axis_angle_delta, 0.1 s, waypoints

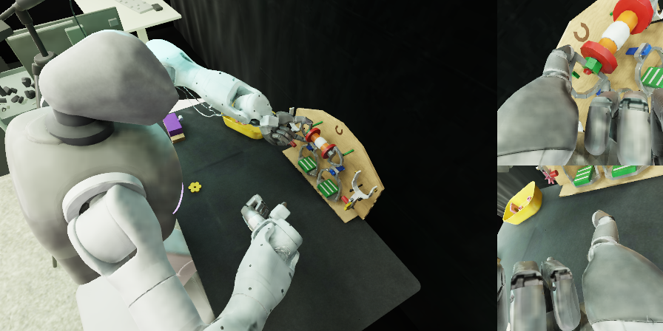R 393 -163 149, 80 58 -16, 60 -77 19, 89, tips -63 -46 200, -63 -152 199, -27 -79 96, -7 -82 91, 12 -87 82. L 615 -56 247, 62 -78 6, -1 -8 -100, 64, tips -58 59 197, -59 138 198, -26 79 97, -7 82 92, 11 86 82. Camera 86 -554 926, 32 54 -78, 86 -51 0

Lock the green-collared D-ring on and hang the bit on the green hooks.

right position: 0.0 0.0 0.1; rotation: 0.10 -0.64 0.76 0.2; gripper: 9.2; index: 0.0 0.0 0.0
left position: 0.3 0.0 0.2; rotation: -0.99 0.12 0.04 0.5; gripper: 2.1; thumb: 0.0 0.0 0.0; index: 0.0 0.0 0.0; middle: 0.0 0.0 0.0; little: 0.0 0.0 0.0
